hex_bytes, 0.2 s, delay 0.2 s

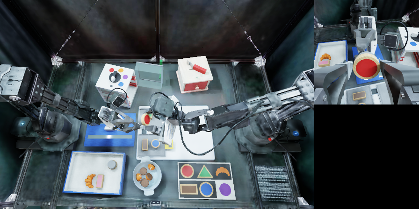R -46 585 216, -85 49 18, 20 -1 98, 37. L -86 616 214, 88 -43 -18, 42 90 -11, 37. Camera 878, -1 91 42, 100 1 0

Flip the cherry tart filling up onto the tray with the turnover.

7A68818F47686E869E9108E690C86F66784874869E
